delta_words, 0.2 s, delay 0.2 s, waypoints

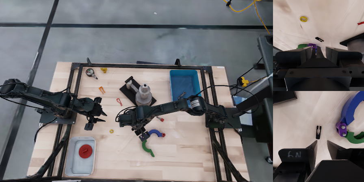R -2 980 211, -13 99 -7, 55 1 -84, 25. L -177 919 258, 68 72 -15, 20 1 98, 27. Camera 1031, 1 91 42, 100 -1 0

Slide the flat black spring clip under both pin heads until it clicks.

R left 3 down 2 away 3 cw 1 close 1 L away 1 tipaway 0 close 1
